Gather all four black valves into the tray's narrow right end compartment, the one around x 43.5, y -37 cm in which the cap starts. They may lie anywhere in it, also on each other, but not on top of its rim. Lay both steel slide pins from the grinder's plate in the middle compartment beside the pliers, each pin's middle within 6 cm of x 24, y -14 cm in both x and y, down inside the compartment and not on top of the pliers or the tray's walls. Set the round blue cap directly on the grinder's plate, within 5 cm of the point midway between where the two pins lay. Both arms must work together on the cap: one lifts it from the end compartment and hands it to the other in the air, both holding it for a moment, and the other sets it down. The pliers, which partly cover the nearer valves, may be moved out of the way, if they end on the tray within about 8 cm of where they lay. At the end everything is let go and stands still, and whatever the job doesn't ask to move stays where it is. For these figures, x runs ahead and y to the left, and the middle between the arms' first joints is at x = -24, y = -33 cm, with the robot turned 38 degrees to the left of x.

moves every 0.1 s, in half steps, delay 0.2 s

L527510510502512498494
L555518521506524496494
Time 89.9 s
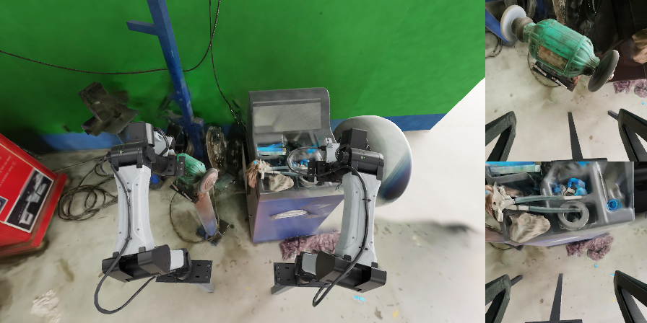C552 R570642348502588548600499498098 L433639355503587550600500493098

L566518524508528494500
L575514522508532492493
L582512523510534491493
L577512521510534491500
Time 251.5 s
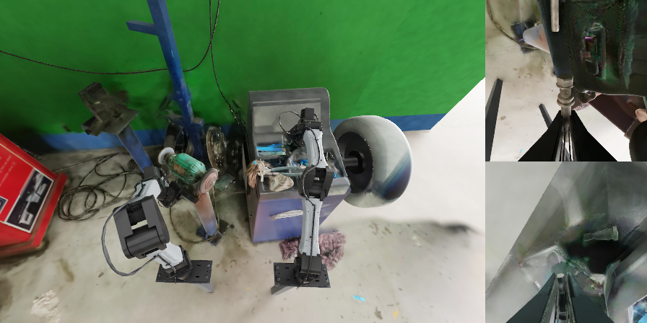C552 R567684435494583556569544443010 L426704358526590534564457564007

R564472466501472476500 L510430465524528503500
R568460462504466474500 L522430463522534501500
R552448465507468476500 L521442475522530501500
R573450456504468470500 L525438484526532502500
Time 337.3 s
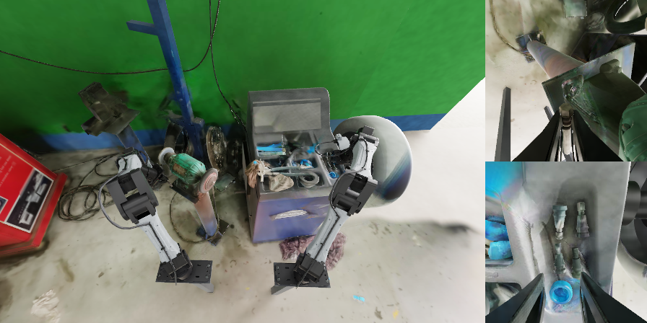C552 R614687400493591541599501516038 L402702381530591529566458562012

R502520462484502495500
R504514466486502495500
R504510468488502495500
R504512468490502495500
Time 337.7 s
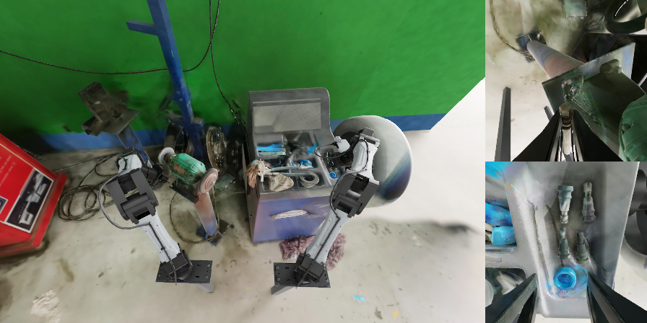C552 R613688395493593536599501517047 L402702381530591529566458562012

R504512468488502495500
R504514474490500495500
R505514480492500494500
R505514484492502494500
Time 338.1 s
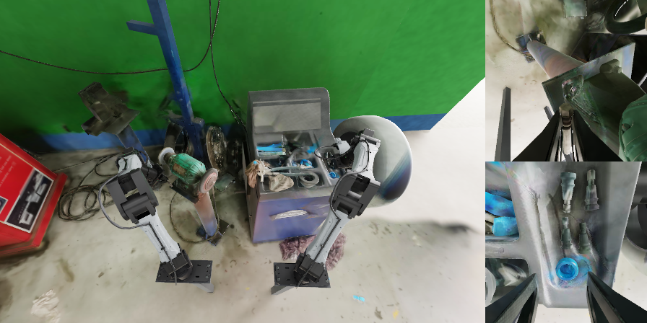C552 R612688392493594534599501517047 L402702381530591529566458562012

R507512486492502494500
R507512488494502496500
R505512488494502496500
R503510490494502496500
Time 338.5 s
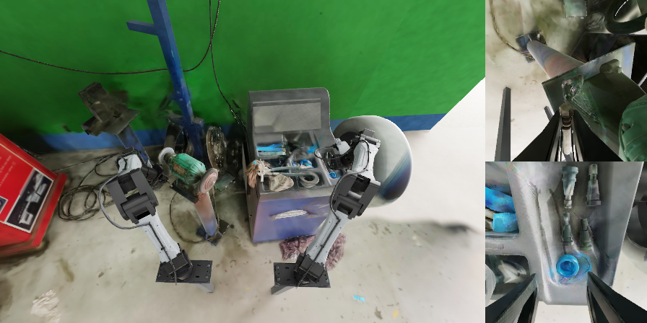C552 R612688392494594533598501517047 L402702381530591529566458562012

R504506494
R504502498
hold
hold
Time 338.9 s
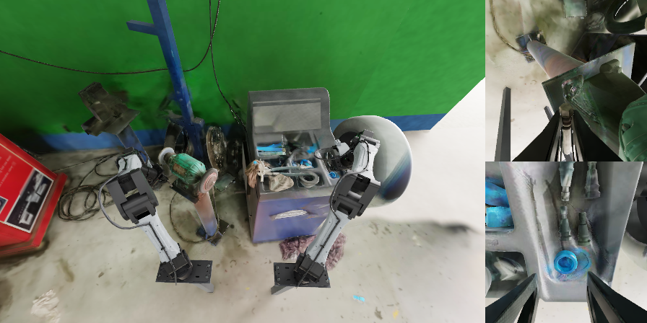C552 R613689390495595531599499517047 L402702381530591529566458562012

hold
hold
R498502500498512502500 L508488473502504500490
R500504502498522502500 L519476449504510500490
R500504502496530504500 L528468426506514500490
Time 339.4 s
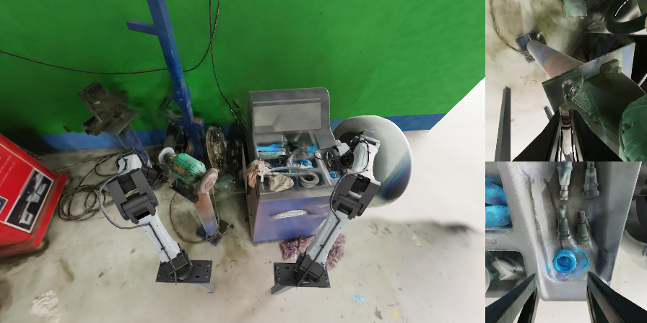C552 R613689390496595530599499516047 L402702381530591530566458562012

R502502504496538502500 L539466422508518500490
R502500506496540502500 L547474421508522498490
R500502508496540502500 L550480425508522496490
R499502512496540502500 L554480429508524496490
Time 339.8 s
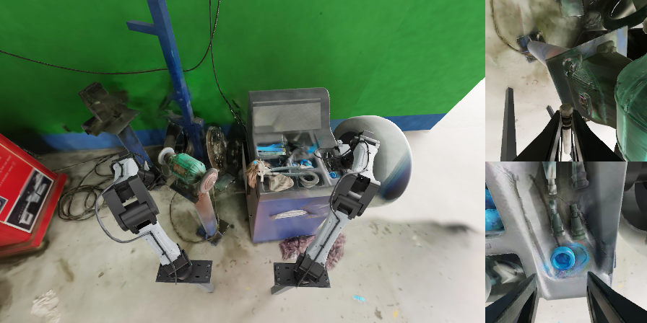C552 R615690389499596528600500503047 L405694371530590532570457557012

R497502514496540502500 L558478432510526495490
R497502514496538502500 L558480438510526497490
R501502518496540502500 L563478444512528497490
R501504520496540502500 L569478446512528495490
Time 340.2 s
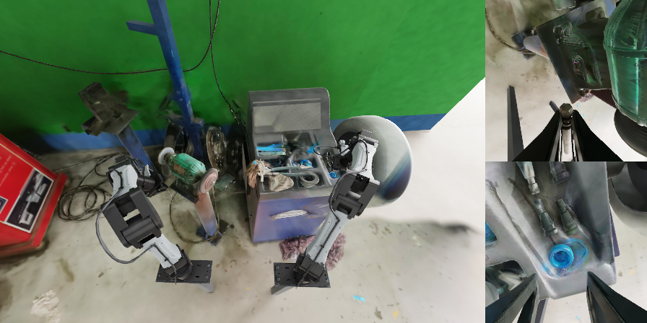C552 R615690389502597526599502486047 L411689362533588534574454549012

R503512520494540502500 L569480450512528495490
R501526518492540504500 L575480455512530495490
R501536518490540505500 L582480459512534495490
R501534518490540505500 L588482463512536495490
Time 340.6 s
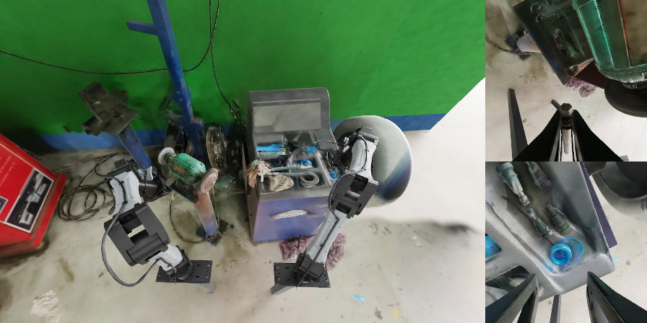C552 R615687389507597524594502466047 L420680353536586537580451535012

R501532518492540502500 L593482472514536495490
R501532518492540502500 L595484478514536493490
R499532516492540502500 L597486478512536493490
R499538516492540502496 L597490486511534491490
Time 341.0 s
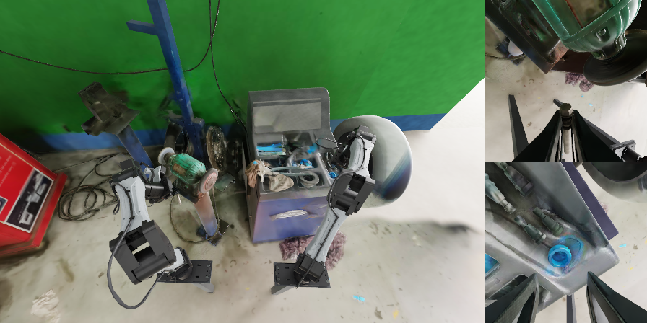C552 R616688390509598518586502449047 L431673349541583539585450517012

R499540516492540502500 L598494492512534493490
R499542516492538502500 L594496498510532493490
R499544514492540502500 L593500506508530494490
R499546514492540502500 L591504513506528492490
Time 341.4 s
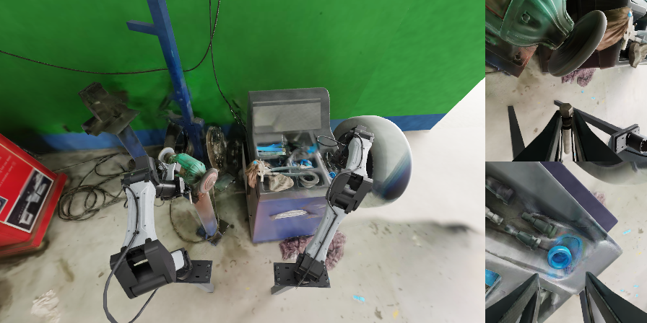C552 R616689390510598514576502435044 L444668348547579539586450498012

R499546514492540502500 L589506515506526492490
R499540514492528500500 L589508519504526494490
R497534514494518498500 L588512523504526494490
R497528514496508498500 L588514529504526496490
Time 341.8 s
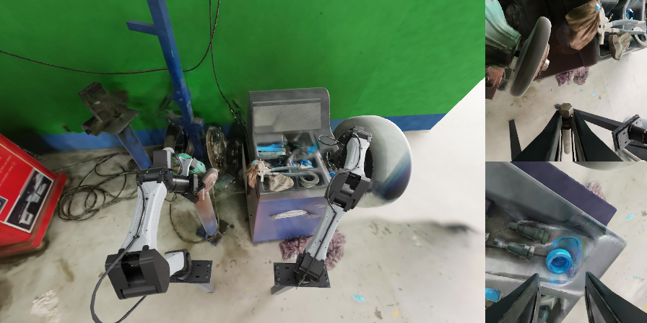C552 R617692390511599510563501422044 L458665352554575538584451477012

R497526512 L559514522500518498490
R497526512 L558512527500518498490
R497526512 L564506538506520500490
R497524512 L579504547510524499490
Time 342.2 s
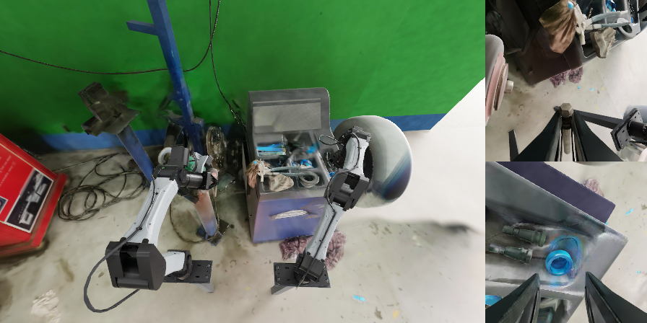C552 R617693390511599508557500418044 L472665356561572534578452461012

R498516508 L562510534506518500490
R500506504 L556512535506516502490
L558512537506518502490
L567512544508522502490
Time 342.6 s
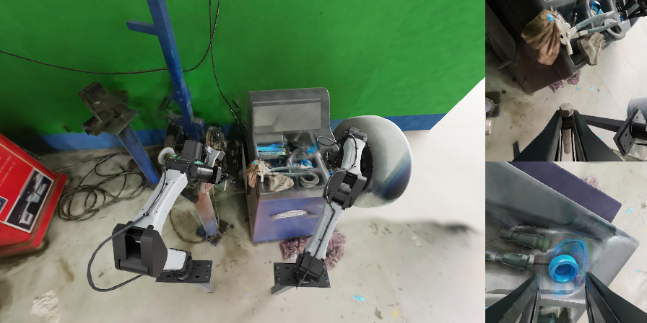C552 R616697392511599506557498418044 L483664362565569531573454449012

L569514546508522504490
L571516546510524503490
L571514546514524503490
L569516546514526503490
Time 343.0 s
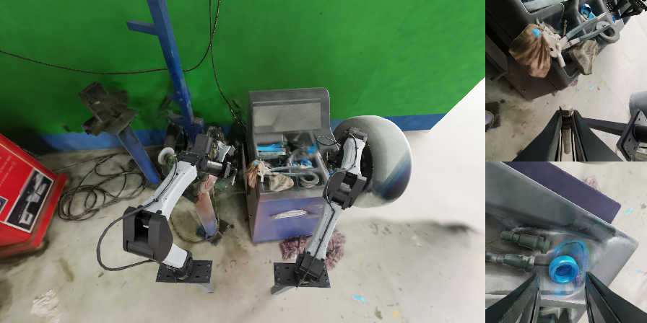C552 R616697392512599506557498418044 L492663369568568527567456441012

L569518544514526503490
L575520548514528503490
L581522547514528501490
L585522549514530501490
